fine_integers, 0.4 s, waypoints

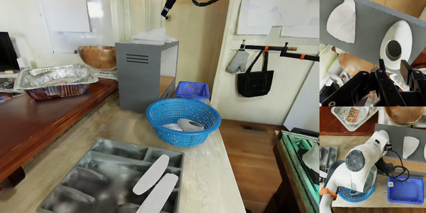R 687 -89 470, 57 -18 -80, -25 89 -38, 27. Camera 403 608 401, 35 -83 -44, -92 -40 4
68742,-8862,46981,-4723,25089,-4042,2690

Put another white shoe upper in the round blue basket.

69942,-8888,46651,-4913,25011,-3948,2675
